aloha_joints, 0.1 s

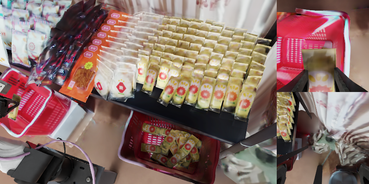R joints -12 74 90 -80 -6 -11, 270 -350 774, 45 1 -89, 1 -100 -1, 90. L joints 80 124 69 -28 30 87, 150 677 451, 51 2 -86, -13 -99 -10, 30. Camera 62 17 1022, 39 27 -88, 30 -94 -15
[1.400, 2.156, 1.209, -0.495, 0.527, 1.518, 0.33, -0.206, 1.294, 1.572, -1.396, -0.106, -0.196, 1.00]

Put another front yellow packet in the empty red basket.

[1.403, 2.178, 1.211, -0.459, 0.524, 1.486, 0.31, -0.206, 1.294, 1.572, -1.396, -0.106, -0.196, 1.00]
